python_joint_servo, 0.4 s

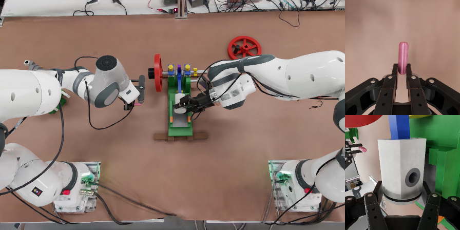R joints 33 21 20 -130 109 149 -48, 306 12 109, -10 80 -59, -9 -59 -80, 60. L joints -35 -1 -2 -150 -5 150 56, 342 252 105, -2 -2 -100, -100 0 2, 14. Camera -47 30 1042, 33 2 -94, -1 -100 -3
right.servo_j([0.584, 0.361, 0.341, -2.266, 1.896, 2.594, -0.831])
right.gripper.move(0.060)
left.servo_j([-0.616, -0.015, -0.041, -2.618, -0.084, 2.614, 0.982])
left.gripper.move(0.014)

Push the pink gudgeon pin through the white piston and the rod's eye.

right.gripper.move(0.019)
left.servo_j([-0.665, 0.046, -0.097, -2.503, -0.010, 2.546, 0.818])
left.gripper.move(0.000)
